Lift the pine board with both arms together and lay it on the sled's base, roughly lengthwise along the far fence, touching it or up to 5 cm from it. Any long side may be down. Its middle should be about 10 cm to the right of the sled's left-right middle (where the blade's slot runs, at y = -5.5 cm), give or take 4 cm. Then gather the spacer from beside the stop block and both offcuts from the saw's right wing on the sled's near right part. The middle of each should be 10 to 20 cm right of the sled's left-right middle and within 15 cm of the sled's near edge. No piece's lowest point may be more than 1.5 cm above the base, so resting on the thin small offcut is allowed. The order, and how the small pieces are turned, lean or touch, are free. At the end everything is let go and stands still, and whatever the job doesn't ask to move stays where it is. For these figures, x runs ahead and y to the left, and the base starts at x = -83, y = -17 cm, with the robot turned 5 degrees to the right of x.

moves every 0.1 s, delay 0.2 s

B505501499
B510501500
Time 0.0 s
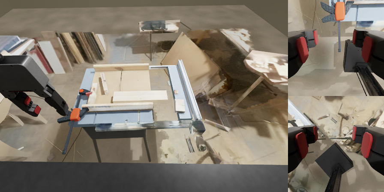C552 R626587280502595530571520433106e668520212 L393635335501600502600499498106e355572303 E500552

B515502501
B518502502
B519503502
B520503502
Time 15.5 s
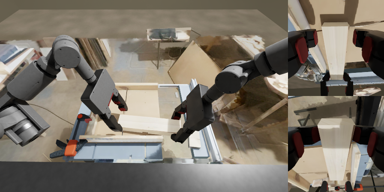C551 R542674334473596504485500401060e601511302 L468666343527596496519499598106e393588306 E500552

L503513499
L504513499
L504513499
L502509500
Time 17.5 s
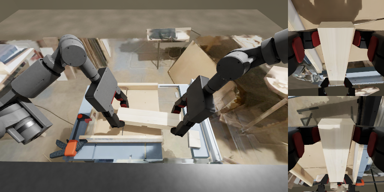C551 R541663344473596506486502401061e604509300 L470662351527596499517496598062e395584309 E500552

R493476536503497500490 L492475530504497500490
R493476536504497499490 L492476530504497499490
R493477534504498499490 L493476529504498499490
R493477535503498500490 L493475530504497500490
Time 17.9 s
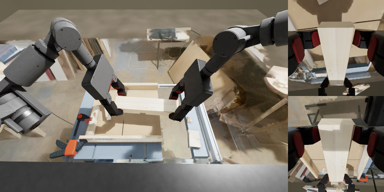C551 R538651361473596511491509401061e603510302 L466651365528596506513490599062e395575312 E500552

R494481530503498500490 L494479525503497500490
R495484524502498500490 L495483520503498500490
R497491513 L497491511e505496501
R499499502 L499497504e505502500
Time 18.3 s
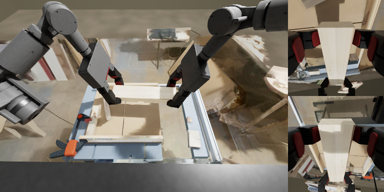C551 R535644372472595514494512401061e601512303 L464644374528595511509486599062e396569313 E500552

hold
hold
hold
hold
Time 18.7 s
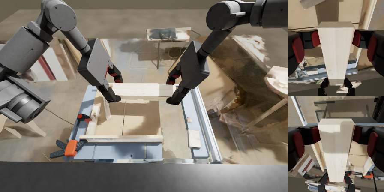C551 R535643373472595514494512401061e600514304 L464643374528595511509486599062e397569314 E500552

R499504504 L500504503
R499508507501500500490 L499509506
R499510508 L498510507501500500490
R498510508501500499490 L498510507
R498511507 L498511508
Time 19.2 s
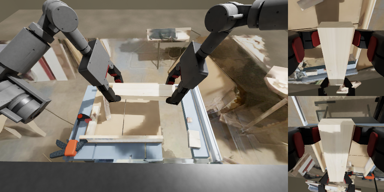C551 R535646375472595514494513401061e599515305 L463646376528595512509485598063e397569313 E500552

R498511508501500500490 L498510508501500500490
R498510508 L498510507e501509498
R498510508 L498510507501500500490
R499510508501500500490 L498511507
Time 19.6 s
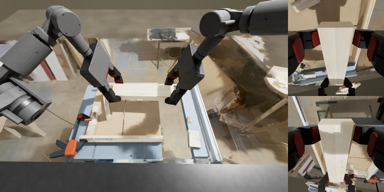C551 R534650379473595515495515401061e596519306 L463650380528595513509484598063e397571313 E500552

R498511507 L498511507501500500490
R498511508502500500490 L498510508
R498510508 L498510508501500500490
R498509508 L498510508
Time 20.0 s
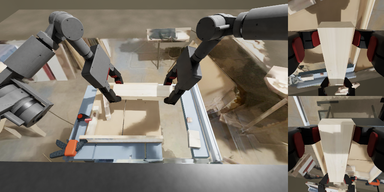C551 R533654382473595517495516401061e595523308 L462654383528595514509483598063e398573313 E500552

R498510508 L499511507501500500490
R498511507501500500490 L499510507e499507498
R499511507 L498510507501500500490
R499510508 L498510507e498506498
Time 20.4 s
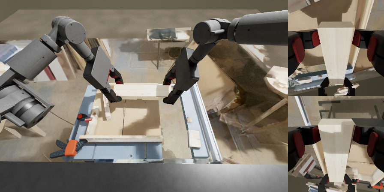C551 R533658385473594518495517402061e593527309 L461658386528595516509481598063e398574312 E500552

R498510508501500500490 L498511507502500500490
R498511506 L499510507e498506498
R498511507 L499512506
R498512506501500500490 L499511506
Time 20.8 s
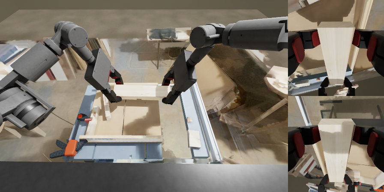C551 R532662388473594519496519402061e591532310 L461662389528594517508480598063e399575312 E500552

R498512504 L499511506
R499512505 L500511505
R500513504 L500512504
R500513503 L500512504e500505499
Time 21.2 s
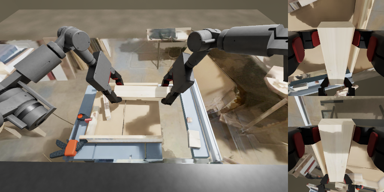C551 R532668391473594520495520402061e589537311 L460668392528594518509479597064e399575312 E500552

R500513503 L500512503
R499510502 L500510502
R500505500 L500505501
R500501499500501500540 L499504498500500500540
